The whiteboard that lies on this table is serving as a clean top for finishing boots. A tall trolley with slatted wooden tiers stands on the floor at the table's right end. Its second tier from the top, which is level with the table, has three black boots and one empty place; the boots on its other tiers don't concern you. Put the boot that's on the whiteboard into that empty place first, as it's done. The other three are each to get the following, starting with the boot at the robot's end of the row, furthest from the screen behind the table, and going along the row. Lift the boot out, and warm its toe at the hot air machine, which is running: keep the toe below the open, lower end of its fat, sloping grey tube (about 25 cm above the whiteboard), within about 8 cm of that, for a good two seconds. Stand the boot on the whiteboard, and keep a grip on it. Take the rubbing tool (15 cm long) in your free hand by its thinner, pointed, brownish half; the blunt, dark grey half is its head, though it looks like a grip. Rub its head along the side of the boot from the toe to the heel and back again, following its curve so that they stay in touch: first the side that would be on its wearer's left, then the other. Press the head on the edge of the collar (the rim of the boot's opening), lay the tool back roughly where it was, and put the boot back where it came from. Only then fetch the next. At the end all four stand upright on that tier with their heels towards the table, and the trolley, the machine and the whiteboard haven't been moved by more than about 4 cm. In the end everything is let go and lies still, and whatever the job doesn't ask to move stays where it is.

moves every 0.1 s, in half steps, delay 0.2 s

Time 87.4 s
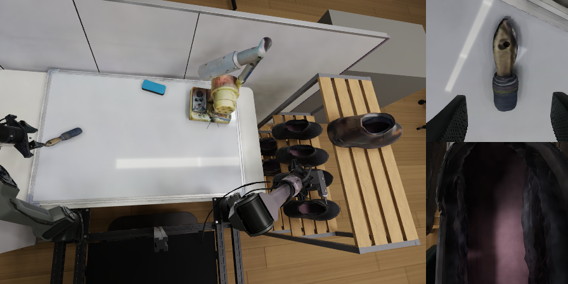C568 R643722285555583507515498401076 L389745316533593518448502585055

R410408518506456480490
R415420529506448482490
R418426539507444485490
R421426551509438487490
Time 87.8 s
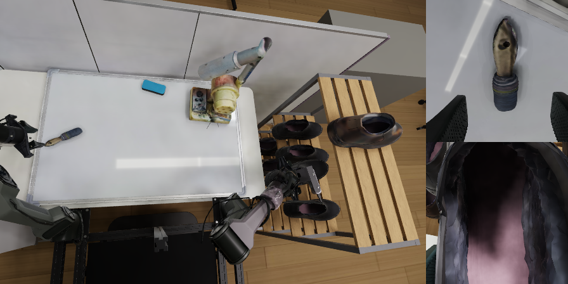C568 R626711286558579518533498406076 L389745316533593518448502585055

R421424559511432487490
R416424565513426487490
R410426568515420487490
R404428568517418489490
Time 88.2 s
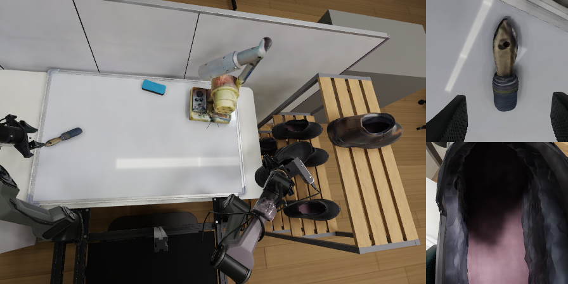C568 R612705292549579537562497422076 L389745316533593518448502585055

R400428567517418489490
R396430563519418490490
R395432557523422492490
R393438549523424494490
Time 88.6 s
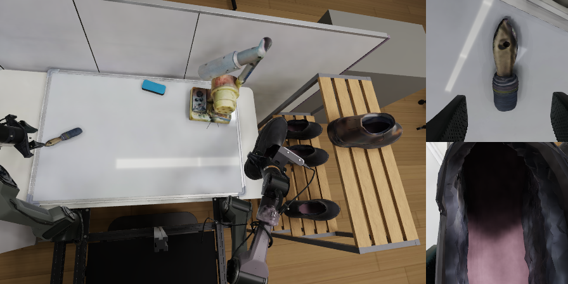C568 R596700300529578555590498456076 L389745316533593518448502585055

R390440545524426496490
R386446546524426498490
R381450548526428500490
R378466560522434502490
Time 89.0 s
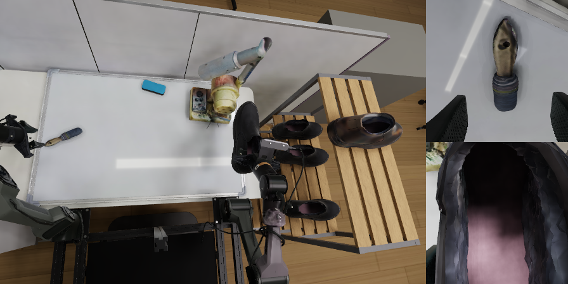C568 R580697305504577564600497497076 L389745316533593518448502585055

R376480567516440501490
R385500580514456501490
R394516591512470501490
R415520603516488505490
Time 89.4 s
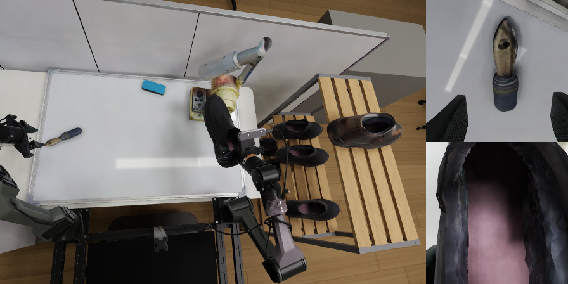C568 R564698310483576562596497529076 L389745316533593518448502585055

R434524609518502506490
R455510602521510508490
R466498595525512510490
R476482572525508512490
